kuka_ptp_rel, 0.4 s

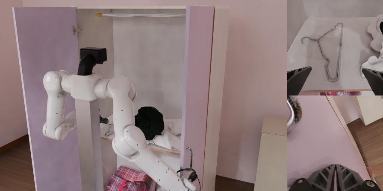R joints -146 -61 125 -66 57 -2 63, 92 -502 91, 86 20 -46, -6 -87 -49, 0. L joints 96 -83 -99 -97 -2 32 -9, 501 285 142, 85 0 -53, -1 -100 0, 77. Camera -1102 -877 944, 85 44 -29, 46 -89 0

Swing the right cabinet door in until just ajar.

R: PTP_REL {A1 -2.87, A2 -7.71, A3 -3.27, A4 -10.20, A5 -3.88, A6 -5.87, A7 -2.33}
L: GRIP(77.8)
